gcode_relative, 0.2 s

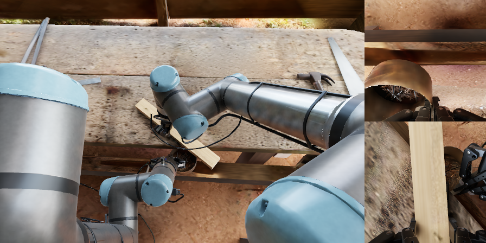R 411 66 20, 0 0 -100, -74 67 0, 49. L 324 77 -64, 55 0 -84, 0 100 0, 6. Camera 76 -10 763, 44 5 -89, 5 -100 -3

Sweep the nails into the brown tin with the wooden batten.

T1 G91 G1 X-9.0 Y6.9 Z-0.5 A0.0 B0.0 C0.0 S49.3
T2 G91 G1 X0.6 Y17.6 Z0.5 A0.0 B0.0 C0.0 S0.3
